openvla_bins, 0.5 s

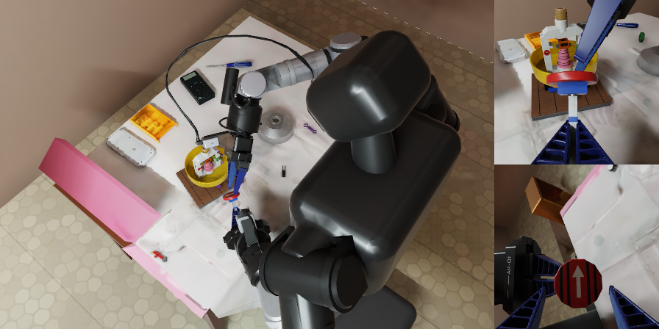R -41 64 1095, -24 96 13, -27 -20 94, 61. L -30 128 1106, -36 -64 68, 93 -32 18, 8. Camera 1153, -1 -50 -86

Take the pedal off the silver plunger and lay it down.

126 135 130 124 128 124 151 128 128 128 128 128 128 0
